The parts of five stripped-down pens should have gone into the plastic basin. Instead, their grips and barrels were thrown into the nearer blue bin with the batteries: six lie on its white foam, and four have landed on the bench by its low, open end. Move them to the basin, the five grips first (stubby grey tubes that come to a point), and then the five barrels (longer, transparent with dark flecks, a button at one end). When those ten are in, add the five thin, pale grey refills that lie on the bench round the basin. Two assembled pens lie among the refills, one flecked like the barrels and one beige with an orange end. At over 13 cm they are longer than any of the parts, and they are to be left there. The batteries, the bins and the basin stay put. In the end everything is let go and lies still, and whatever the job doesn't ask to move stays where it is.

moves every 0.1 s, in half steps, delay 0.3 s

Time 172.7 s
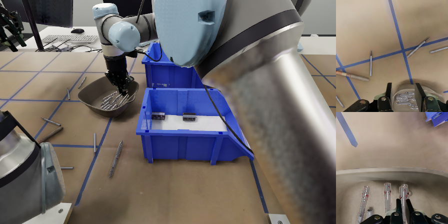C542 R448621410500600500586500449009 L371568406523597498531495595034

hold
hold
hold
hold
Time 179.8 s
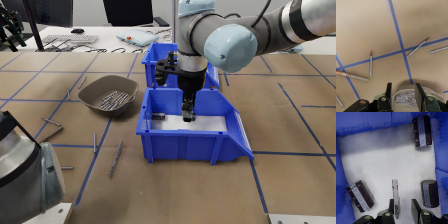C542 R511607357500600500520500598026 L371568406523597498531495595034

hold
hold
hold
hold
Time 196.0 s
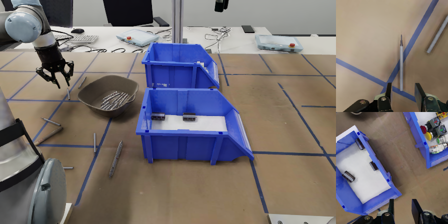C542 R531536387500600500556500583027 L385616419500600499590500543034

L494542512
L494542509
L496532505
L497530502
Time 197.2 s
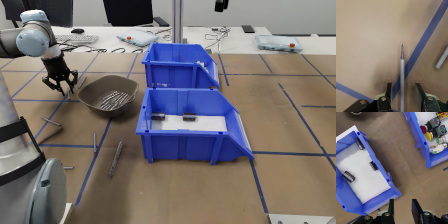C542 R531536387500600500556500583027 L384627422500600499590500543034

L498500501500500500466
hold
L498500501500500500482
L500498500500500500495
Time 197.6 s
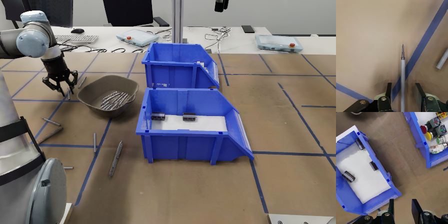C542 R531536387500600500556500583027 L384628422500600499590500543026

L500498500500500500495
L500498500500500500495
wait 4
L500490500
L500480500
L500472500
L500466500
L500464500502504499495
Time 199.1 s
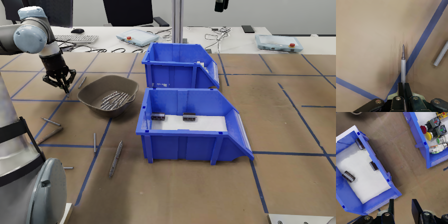C542 R531536387500600500556500583027 L384624422500600499591500542005

L500482500500522500495
L500488500500512500495
L500494500500506500495
hold
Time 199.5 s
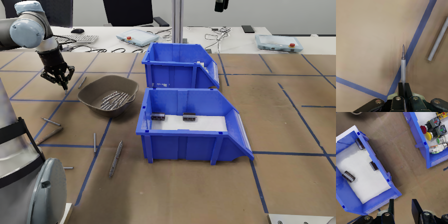C542 R531536387500600500556500583027 L384620422500600500594500533005

hold
hold
hold
L535470494500512500495
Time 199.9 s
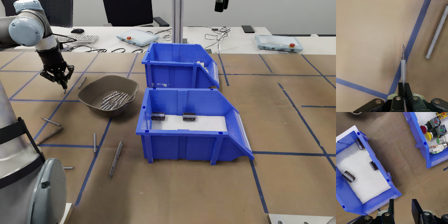C542 R531536387500600500556500583027 L384619422500600499596500530005

L612406471500540500495
L688346439500566500495
L673362442500560500495
L666368432500558500495
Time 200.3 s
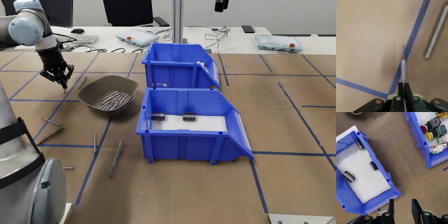C542 R531536387500600500556500583027 L385618422500600500596500528005

L611412449500540500495
L570446464500526500495
L539472479500514500495
L519488489500508500495
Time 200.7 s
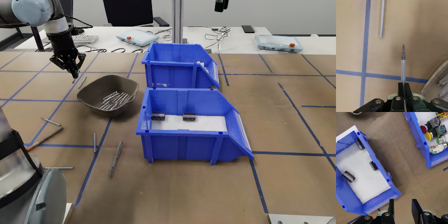C542 R531536387500600500556500583027 L405601416500600500600500504005

L510496493
L505500496
L503502498
hold
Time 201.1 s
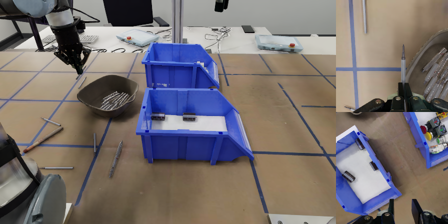C542 R531536387500600500556500583027 L411596413500600500600500496005

hold
hold
hold
L534534495500516500495
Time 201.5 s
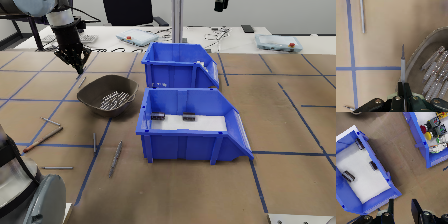C542 R531536387500600500556500583027 L412596412500600500600500495005

L612604474500554500495
L686670440500592500495
L668656443500584500495
L663648432500584500495
L609600449500556500495
L569564465500536500495
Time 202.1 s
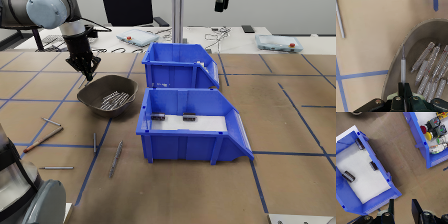C542 R531536387500600500556500583027 L422606410500600500597500477005

L538536480500520500495
L519518489500510500495
L508510494
L503504498
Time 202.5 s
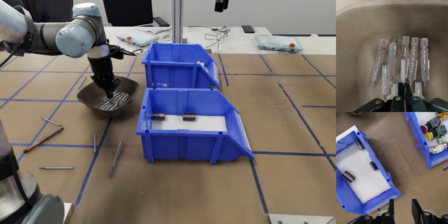C542 R531536387500600500556500583027 L438619403500600500588500452005

hold
hold
L497498502
L497498502
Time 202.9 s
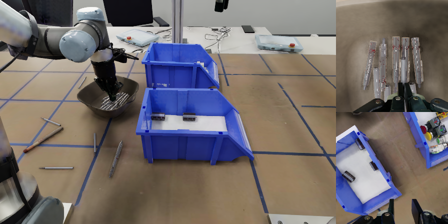C542 R531536387500600500556500583027 L440621402500600500586500449005

L497498502
L497498502
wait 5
L502498499500500500529
L502498499500500500529
L502498499500500500529
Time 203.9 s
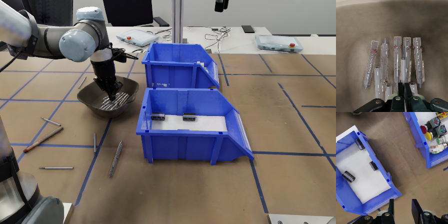C542 R531536387500600500556500583027 L439621402500600500586500449005

L502498499500500500529
L500486500500500500516
L500476500
L500466500
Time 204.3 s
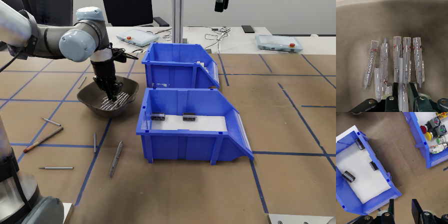C542 R531536387500600500556500583027 L439621402500600500586500449026

L501460502
L501458502500498500500
L501456502500494500500
L500456500500488500500
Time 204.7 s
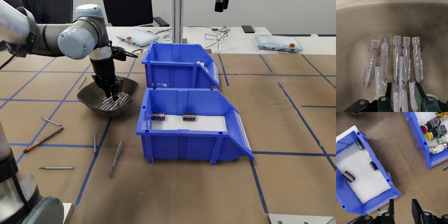C542 R531536387500600500556500583027 L439619402500600500586500449034

L500456500500480500500
L500456500500472500500
L500456500500466500500
L500466500500472500500
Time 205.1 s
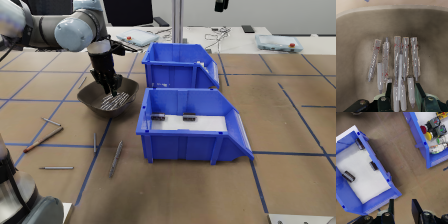C542 R531536387500600500556500583027 L439614402500600500587500451034

L501476502500480500500
L501486502500488500500
L501492502500494500500
hold
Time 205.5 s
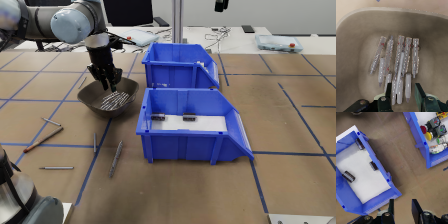C542 R531536387500600500556500583027 L439609402500600500593500462034

hold
hold
hold
L497496485500496500500
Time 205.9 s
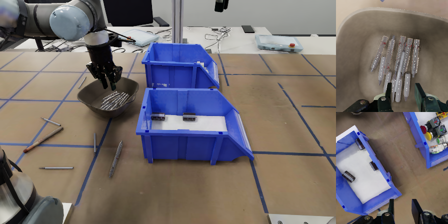C542 R531536387500600500556500583027 L439607402500600500594500466034

L493486446500482500500
L485474387500464500500
L478468326500442500500
L472472273500426500500
L472484242500416500500
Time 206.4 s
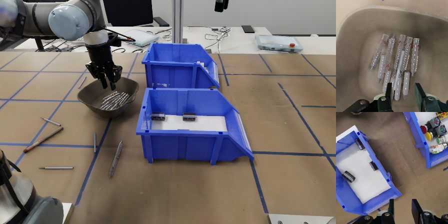C542 R531536387500600500556500583027 L439606400500600500595500468034

L479494293500432500500
L481510296498434501500
L485522318498440501500
L487526349498450501500
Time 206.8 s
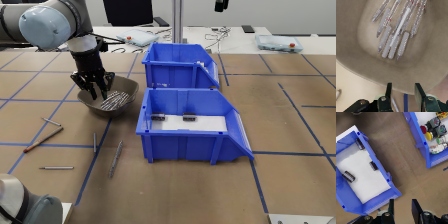C542 R531536387500600500556500583027 L436602377500600500600500495034

L492522393500464500500
L494516433500478500500
L497510465500488500500
L497506482
